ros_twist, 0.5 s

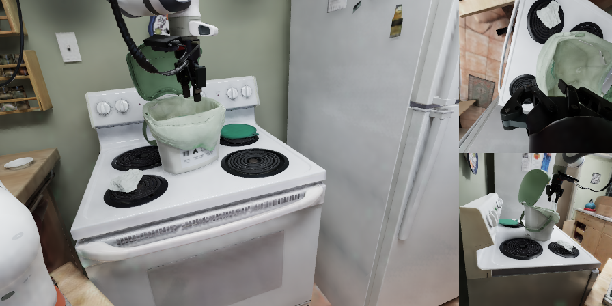R 547 123 250, 3 6 -100, 26 96 7, 61. Camera 7 -445 396, 71 57 -40, 61 -79 -6

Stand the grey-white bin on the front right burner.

twist: {linear: {x: 0.006, y: -0.003, z: -0.005}, angular: {x: -0.01, y: 0.00, z: 0.00}}
gripper: {position: 0.061}
